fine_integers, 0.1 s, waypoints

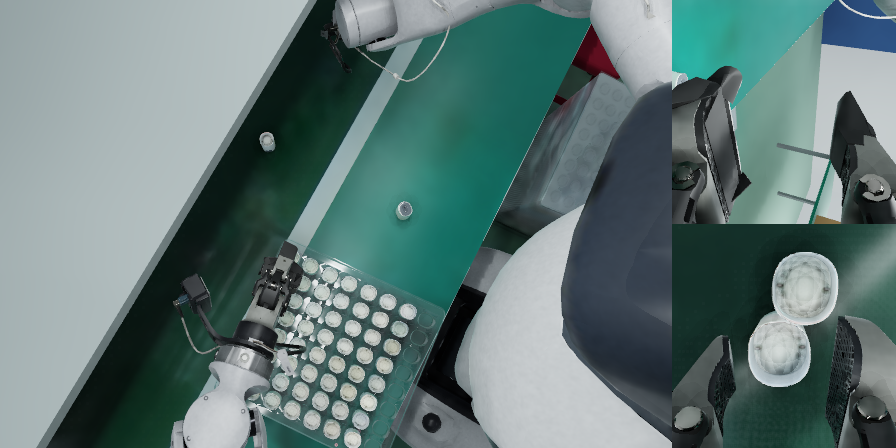R 533 -425 38, 36 -34 -87, -67 -74 1, 43. L 370 62 265, 18 -93 -34, 2 -34 94, 38. Camera 266 103 1011, 9 -16 -98, -88 -48 0
53315,-42467,3807,26726,-10223,7061,4318,36983,6168,26450,19112,1379,1581,3756

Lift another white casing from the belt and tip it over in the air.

53410,-42414,3887,26803,-10278,7140,4330,38291,8469,27284,18016,3191,1263,3799
